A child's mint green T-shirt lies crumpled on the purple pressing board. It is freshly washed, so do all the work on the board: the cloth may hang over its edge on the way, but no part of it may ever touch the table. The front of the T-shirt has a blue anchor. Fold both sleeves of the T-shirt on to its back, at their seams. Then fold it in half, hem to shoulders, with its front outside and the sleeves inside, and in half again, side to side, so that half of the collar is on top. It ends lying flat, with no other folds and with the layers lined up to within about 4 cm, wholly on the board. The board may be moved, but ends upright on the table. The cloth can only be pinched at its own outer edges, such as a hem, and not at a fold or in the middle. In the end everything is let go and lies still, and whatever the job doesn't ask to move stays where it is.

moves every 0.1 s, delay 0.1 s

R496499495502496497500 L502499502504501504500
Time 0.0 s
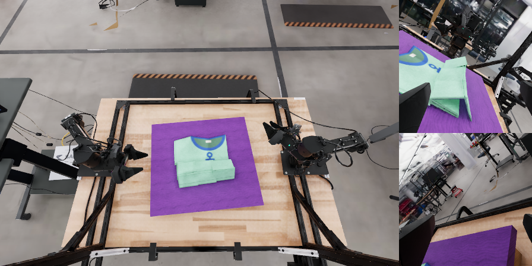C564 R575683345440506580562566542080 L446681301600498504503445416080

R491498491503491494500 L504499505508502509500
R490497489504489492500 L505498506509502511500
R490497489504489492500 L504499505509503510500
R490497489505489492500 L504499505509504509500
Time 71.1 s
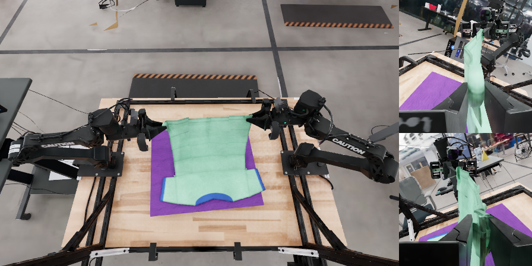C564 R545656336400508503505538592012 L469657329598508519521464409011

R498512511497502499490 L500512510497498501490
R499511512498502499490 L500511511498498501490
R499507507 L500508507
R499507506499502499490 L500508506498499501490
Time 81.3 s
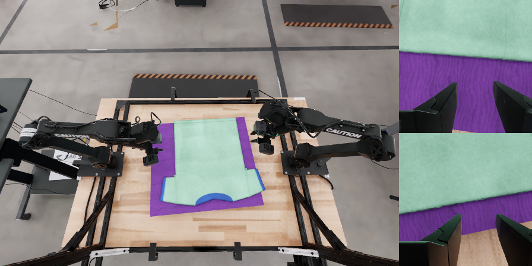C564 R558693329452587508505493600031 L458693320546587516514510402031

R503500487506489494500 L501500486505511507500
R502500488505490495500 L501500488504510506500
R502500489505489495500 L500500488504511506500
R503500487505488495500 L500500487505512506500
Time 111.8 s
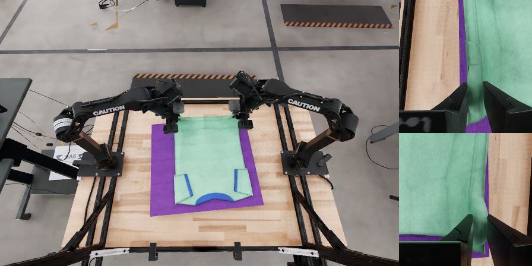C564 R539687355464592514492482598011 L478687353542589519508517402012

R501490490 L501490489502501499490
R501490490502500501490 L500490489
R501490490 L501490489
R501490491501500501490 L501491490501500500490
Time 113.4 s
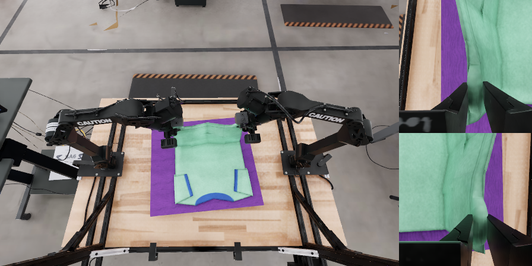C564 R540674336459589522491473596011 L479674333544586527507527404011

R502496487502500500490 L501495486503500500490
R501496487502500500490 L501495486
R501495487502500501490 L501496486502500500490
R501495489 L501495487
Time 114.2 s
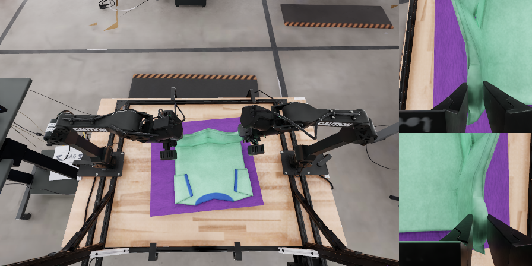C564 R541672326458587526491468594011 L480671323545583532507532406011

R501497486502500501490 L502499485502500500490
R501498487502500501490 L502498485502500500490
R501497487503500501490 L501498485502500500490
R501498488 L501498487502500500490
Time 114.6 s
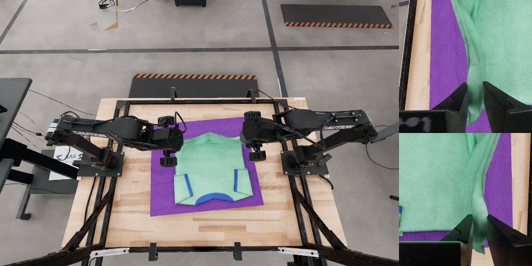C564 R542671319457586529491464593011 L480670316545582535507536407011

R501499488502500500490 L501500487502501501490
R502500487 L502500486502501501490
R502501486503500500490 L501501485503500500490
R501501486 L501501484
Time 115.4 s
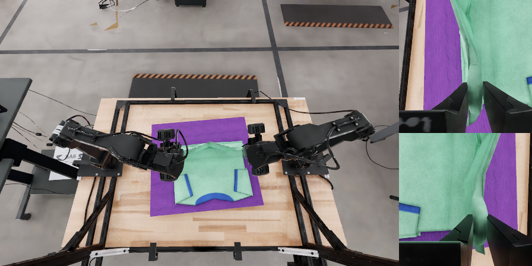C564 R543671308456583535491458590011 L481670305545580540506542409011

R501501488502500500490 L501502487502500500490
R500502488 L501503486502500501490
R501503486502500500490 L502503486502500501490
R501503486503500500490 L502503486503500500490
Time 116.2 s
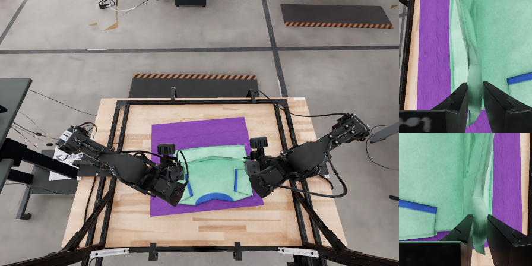C564 R543673298456580540491452587011 L482673294545577545506548412011

R501504488502501500490 L501504488502500500490
R501505488503500500490 L501506487502500501490
R500506487 L502506486503500501490
R501506487502500500490 L502506486
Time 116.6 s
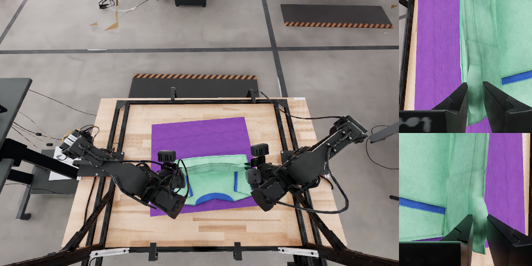C564 R544675293456579542491450586011 L483674289544576547506550414011

R501506488502501501490 L501506487502500500490
R501505487503501501490 L501506487502500500490
R500505488 L501506486502500500490
R500505489502500500490 L501506487502501500490
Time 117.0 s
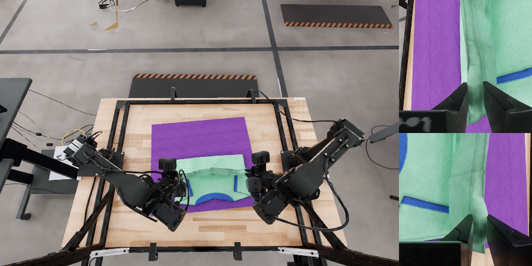C564 R544678287456578545492447584011 L483677283544575550506553415011

R501507490 L501507488502501500490
R501508489502500499490 L501508489
R501509488503500499490 L502508488502500500490
R500508489 L502508488
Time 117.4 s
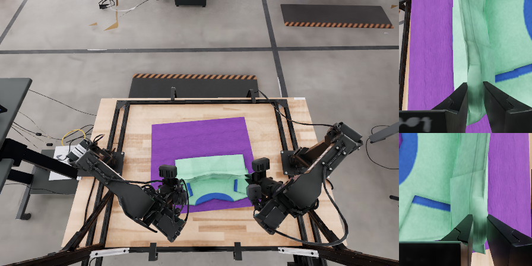C564 R544680284456577547491444583011 L484680279545574551505555416011

R501508489502501500490 L501509488502500501490
R501509489502501500490 L501509488502500501490
R501509488503500500490 L501509488
R500508489 L502508489502500500490
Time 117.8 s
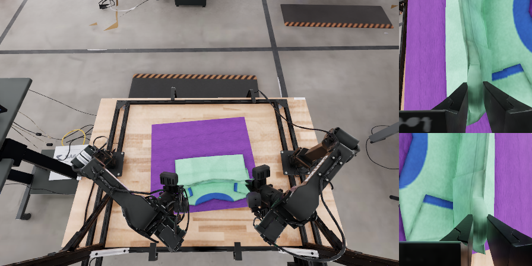C564 R545684279457575549491442581011 L484683275544573553505557418011

R500508491502500500490 L501508489
R500509490 L501509490
R500510490502501500490 L501511489501501500490
R500510490 L501511490502501501490
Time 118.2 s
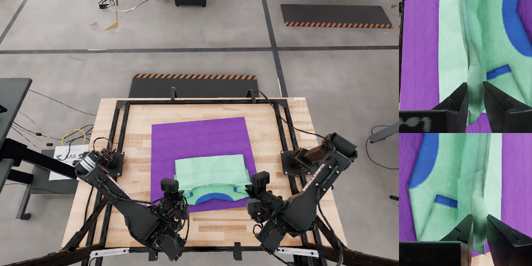C564 R545688275457574551491440579011 L484687271544572554504559419011

R501510490502501500490 L502510489
R500510490502500500490 L501510489502500500490
R501511490503500499490 L501510490
R500509491 L501510490
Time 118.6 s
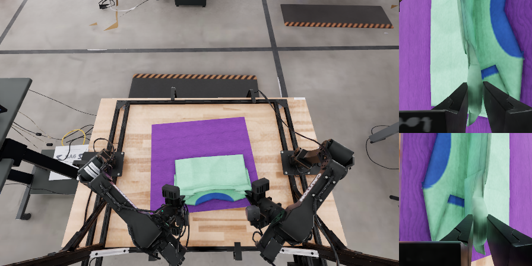C564 R545692270457573554492438578011 L485691266545570556504561421011

R500509493 L501510492501500501490
R500509494501501499490 L501510494
R500509496 L501509495
R500508496502501499490 L500509495501500501490
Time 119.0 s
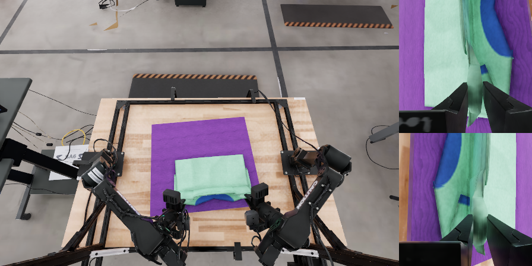C564 R545695268458572555492437577011 L485695264544570556503562421011

R500508496 L500508496
R500506497 L500507496
R500506498501500500490 L501506496
R500505497 L501506496501500500490
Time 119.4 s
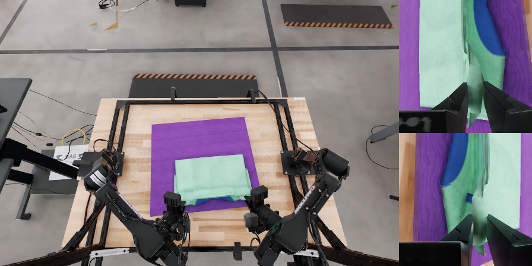C564 R545698267459572557491435576011 L485697263543570557503562422011

R500505497501501500490 L500506497
R500505498 L500505497
R500504499 L501504498
R500503499501500499490 L500504498
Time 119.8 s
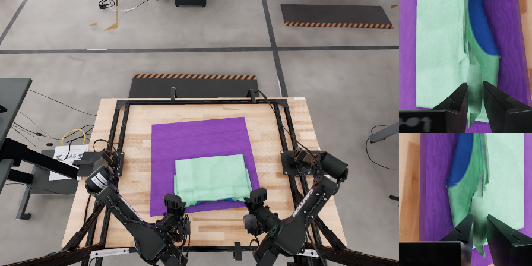C564 R546700266460571557492435575011 L486699262543569558503563422011

R500503498 L500503498
R500503498 L500503499
R500503498 L500503498500500501490
R500503499 L500503499
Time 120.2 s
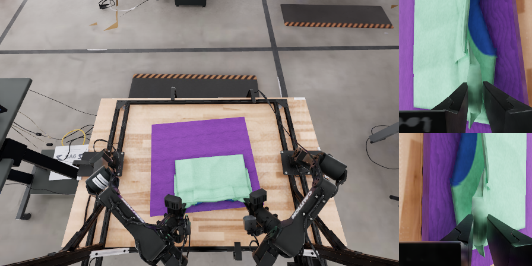C564 R546701266460571558492434575011 L486700261543569558503563422011

R500502499 L500503499
R500502499 L500503499
R500503499501500500490 L500502498
R499502499 L500503498
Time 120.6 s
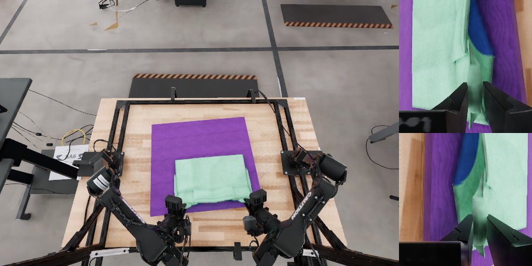C564 R546702265460571559492434574011 L486701260543569558502563423011

R499502499 L500503499
R500502499501500500490 L499503499
R500503498 L500503499
R500502498 L500503498501500501490
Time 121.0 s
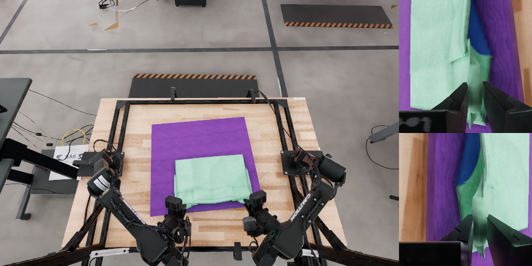C564 R546703265460570559492433574011 L486702260543569558502563423011

L500502499
hold
hold
hold
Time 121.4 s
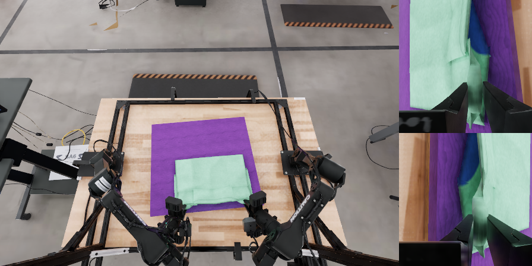C564 R546703265460570559492433574011 L486703260542569559502564423011

hold
hold
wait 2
R500501501500501499530 L500501500500500500529
R500501501500501499530 L500501499500500500529
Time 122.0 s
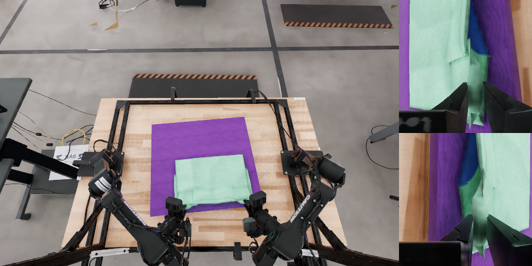C564 R546703264460570559492433574015 L486703260542569559502564423016

R500500499500500500524 L500501500500500500523
R500500500500500500506 L500500500500500500505
hold
hold
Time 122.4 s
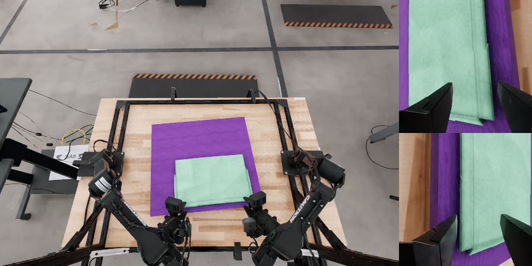C564 R545703265461570559492433574039 L486703260542569559502564423039

hold
R502496497499498500489 L497496497499501499500
R503491494497497501489 L493491495498503498500
R503489493496496501492 L492489493497503498500
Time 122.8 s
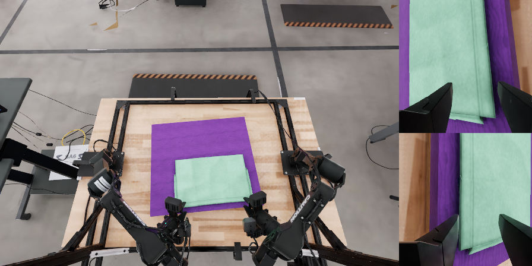C564 R546702263459571557491435575030 L484701259544569557502563422039

R503489492497495501500 L492489494497503498500
R504489493497495501500 L492490494498503498500
R504489493497495501500 L492490494498503498500
R503490494497496501500 L493491494498503499500
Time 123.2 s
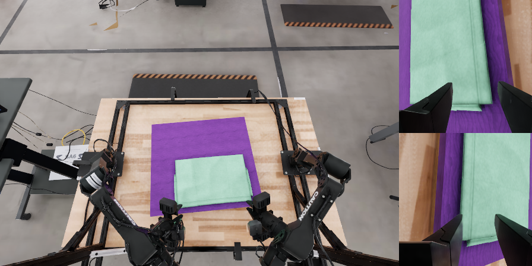C564 R548697261455573551487438577029 L481697256548570553501560420039

R496494499499496499500 L492493500497503499500
R491496504499495498500 L490493505495503498500
R488496507500494497500 L489493507495503498500
R488496507500494497500 L489493507495503498500
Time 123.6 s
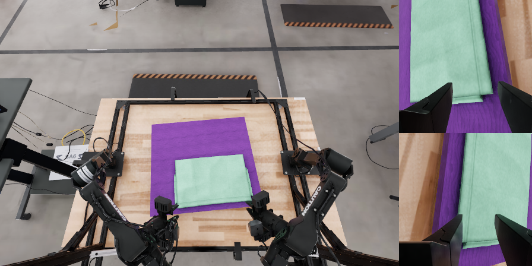C564 R545695262454575547480439577029 L478694257552572547499555417039

R489496506500494497500 L490493507495503499500
R488495506500495497500 L490494508496503499500
R488496507500495497500 L490494508496503499500
R488497507500495497500 L490495509495503498500
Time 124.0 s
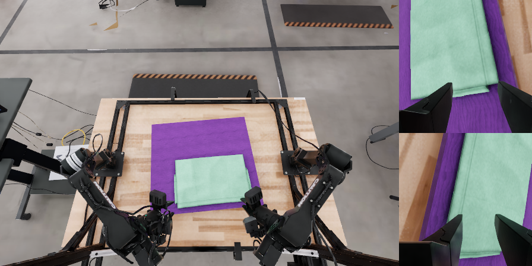C564 R540694264454577544472441575029 L474691260555573540496550413039

R488498507501494497500 L491495509495503498500
R488498507501494496500 L490495510496502499500
R487498508501495496500 L490495509496502499500
R488498508501495496500 L490495509495503499500
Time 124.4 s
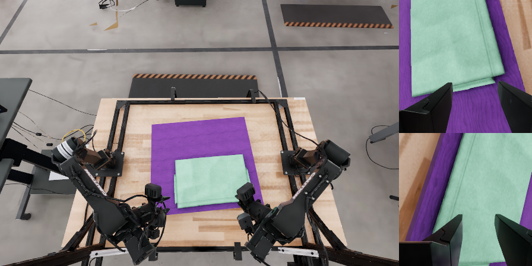C564 R536694267455579541463442572029 L470688264558575533495544410039

R491498506500496498500 L494496508496502499500
R490497505500496498500 L493497507497502499500
R489498506501495497500 L491496508496502499500
R488498508501495497500 L490495510495503498500
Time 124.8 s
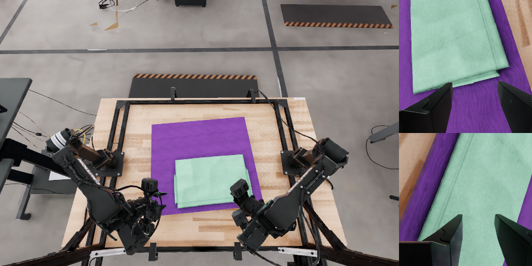C564 R531693270456581539456443569029 L466686267560576525492537408039

R487498508501495497500 L490495510496503499500
R487498507500495497500 L490495509496503499500
R487497507500494496500 L490496509495503499500
R491498505501495497500 L493497507496502499500
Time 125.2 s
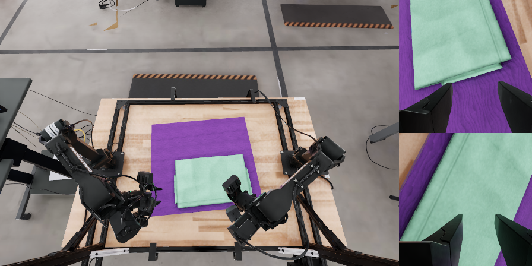C564 R526693273458583536450445567029 L462684271562576519490532406039

R491498505501496498500 L493496507497502499500
R490499506501495498500 L491495508496502499500
R487499508501494498500 L490495509495502498500
R488499507500494497500 L490495510495503498500
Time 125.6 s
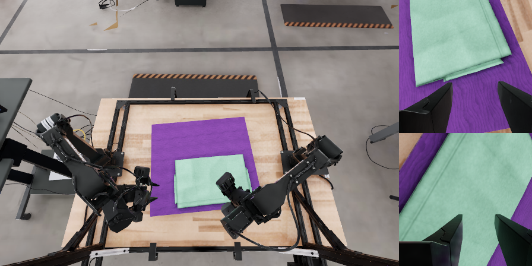C564 R522692275458584534443446562029 L459682274564576513488526404039

R488498507500495497500 L491494510495503498500
R488498507500494497500 L490495510495503499500
R491499505501496498500 L493496506497501499500
R492500505501496499500 L493497506497502499500
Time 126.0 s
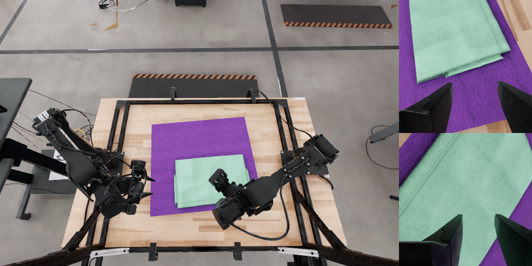C564 R518692278460586532437449558029 L456680277566575506485520403039

R490500505500495499500 L492495508496502499500
R488500507500494498500 L490495510495502499500
R489500507501494498500 L490494510495503499500
R489500507501494499500 L490495510495503499500
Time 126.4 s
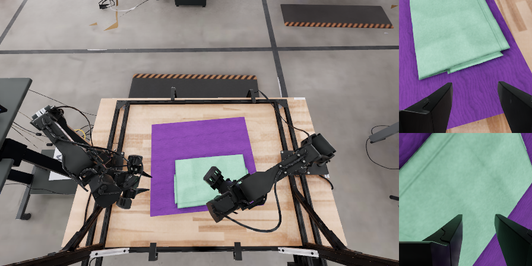C564 R514692281460587529432451554029 L452678280567574499482514403039

R488500507501493498500 L490495509495503498500
R491500504500495498500 L492497506497502499500
R492500504500496499500 L493497507497502499500
R491500505500495500500 L491495508496502499500
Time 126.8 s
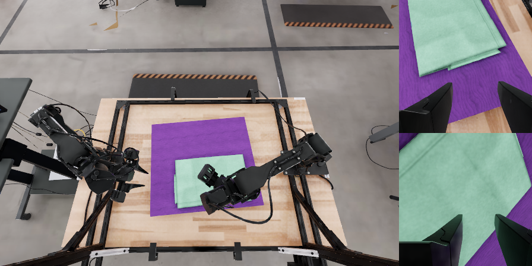C564 R510692282460588526427452549029 L449676283568573492480509402039

R489501507501494499500 L490495509496503498500
R489501506501493499500 L490495509496503498500
R490501506500494499500 L490495510495503499500
R490501505500494499500 L490494510495502499500
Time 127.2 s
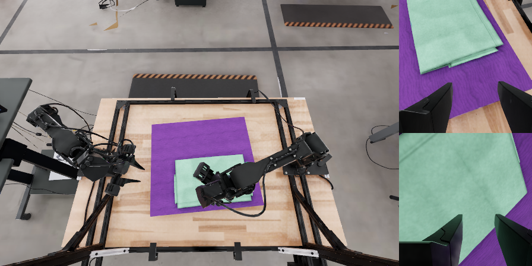C564 R506693285459588523423453542029 L445674287569570485477502403039

R492501504500495499500 L493497506497502499500
R491500505501494499500 L497499502
R489501505500493499500
R487502508500493499500
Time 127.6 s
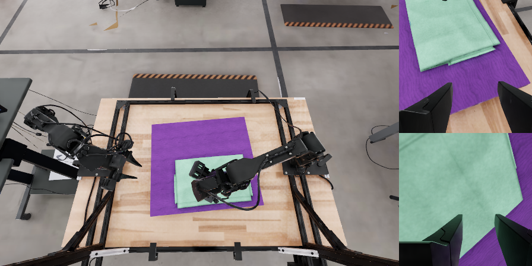C564 R503694287459589520419454536029 L443673289569570482475499403039

R487502508500492500500
R487501508501492500500
R488501507501492499500
R487501507500492499500
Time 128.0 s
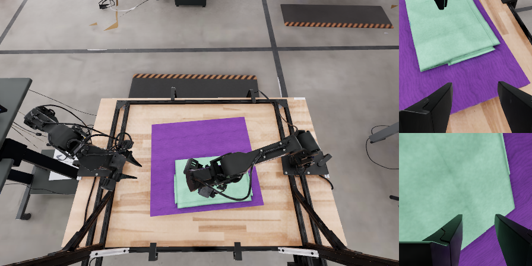C564 R498695291458589516415455527029 L443673289569570482475499403039

R487502507500492499500
R487502507500492500500
R488502507500492499500
R488501506500492499500
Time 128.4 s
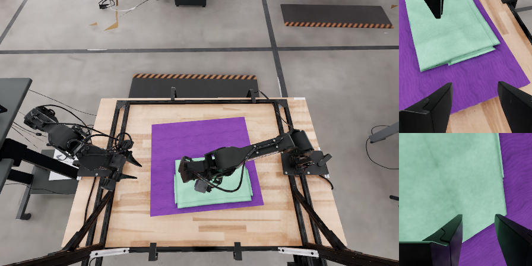C564 R492696294458590509411457517029 L443673289569570482475500403039

R488500506500493500500
R489502506501493500500
R490501506501493499500
R491501506500494499500
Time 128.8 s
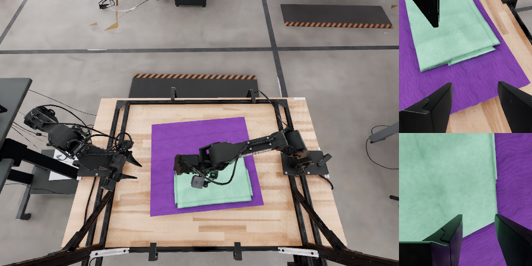C564 R488697296458591506410458509029 L443673289569570482475500403039

R492500505500495500500
R494501503500496500500
R494500503500496500500
R494501503500496499500
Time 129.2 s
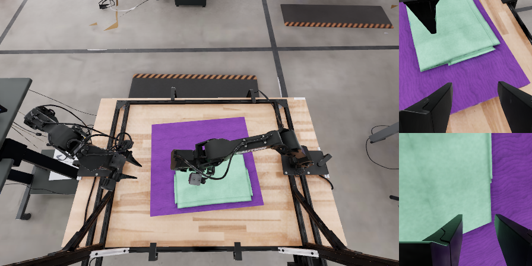C564 R486697297458591503409458505029 L443673289569570482475500403039

R494501503500497500500
R496500502501497500500
R496500503501497500500
R496500503
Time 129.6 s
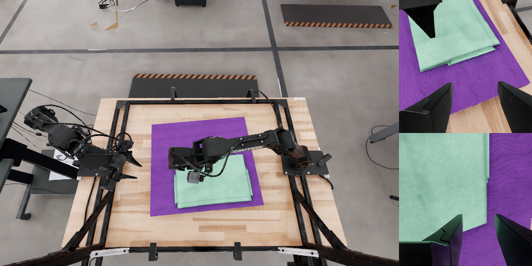C564 R484697299459591502409459500029 L443673289569570482475500403039

R496500502500497500500
R496500502
R497500501500498499500
R497499501
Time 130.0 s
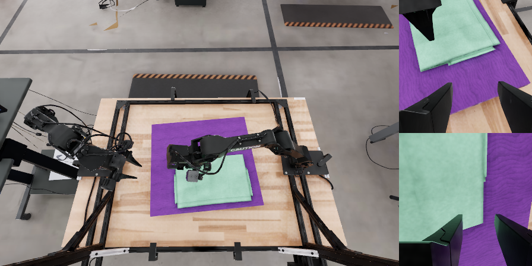C564 R482698300459591501409459498029 L443673289569570482475500403039

R498500502500498500500
R498500501
R498500502
R498500501500498500500
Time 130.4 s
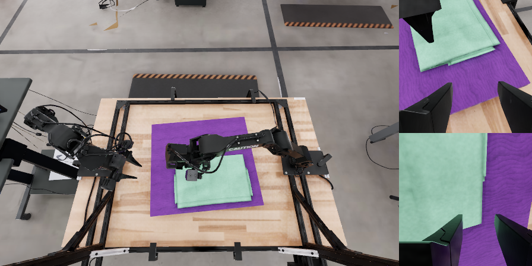C564 R481698300459591500409459496029 L443673289569570482475500403039

R498500501
R497499501
R498500502500499500500
R498500501
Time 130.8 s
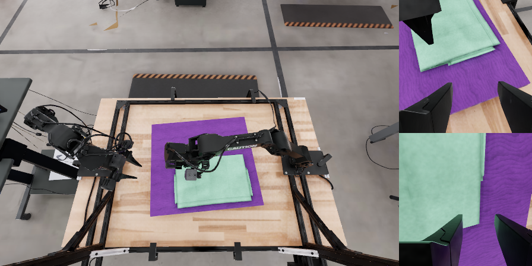C564 R481698301460592499409460495029 L443673289569570482475500403039

R498500501500498500500
R498500501
R499500501
hold
